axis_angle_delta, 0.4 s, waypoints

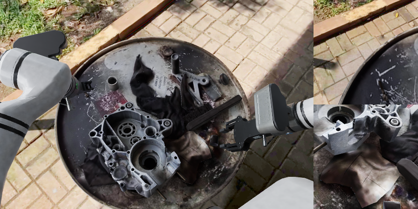R 248 -178 47, 28 45 -85, 84 -54 -1, 40. L 544 135 80, 45 -8 -89, -15 -99 1, 19. Camera 142 83 644, 42 -20 -89, -43 -90 0

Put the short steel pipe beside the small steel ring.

right position: 0.6 0.7 -1.2; rotation: 0.17 -0.96 -0.21 0.1; gripper: 4.0
left position: -3.9 8.1 3.9; rotation: 0.23 0.20 0.95 0.4; gripper: 2.0
